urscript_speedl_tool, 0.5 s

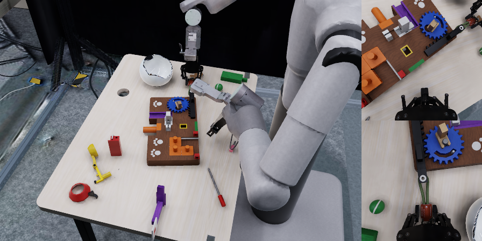R 43 954 1130, -2 92 -40, -100 2 10, 31. L 115 925 857, -29 87 41, 55 -20 81, 0. Camera 984, 0 72 69, 100 0 0

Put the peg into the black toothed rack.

speedl(in_tool([0.003, -0.001, -0.055, 0.00, 0.00, 0.00]), a=5) # right
rq_move(132) # right
speedl(in_tool([-0.009, -0.003, -0.010, 0.01, -0.09, -0.25]), a=5) # left
rq_move(200) # left
